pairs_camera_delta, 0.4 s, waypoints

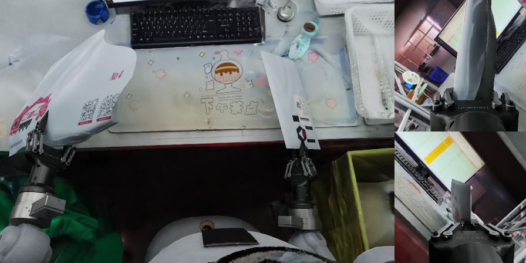R 287 23 943, 1 -98 22, 66 -16 -73, 12. L -321 -28 778, 3 -86 52, 64 42 65, 59. Camera 1003, 0 -30 -95

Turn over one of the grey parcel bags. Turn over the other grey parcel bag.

R: position x=+5 y=+6 z=+22 rotation rx=+1.9 ry=+13.1 rz=-1.2 grip=-12 | L: position x=+30 y=+28 z=+57 rotation rx=+5.6 ry=-13.4 rz=+1.0 grip=-41
